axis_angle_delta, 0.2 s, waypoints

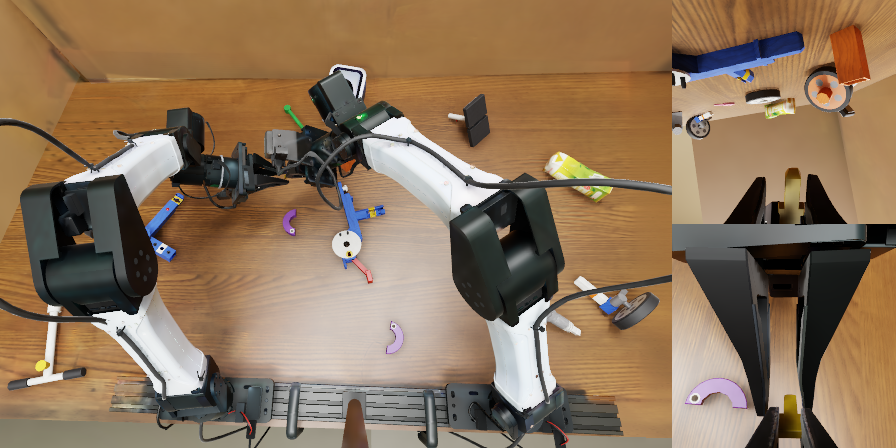R 401 128 143, 8 69 -72, 98 9 19, 12. L 398 153 125, 16 -86 -48, 98 8 18, 17. Camera 42 6 748, 38 5 -92, 2 -100 -5

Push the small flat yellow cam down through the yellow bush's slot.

right position: 0.0 0.0 0.0; gripper: 0.0
left position: 0.1 1.9 1.3; rotation: -0.40 -0.91 0.13 1.4; gripper: 1.7
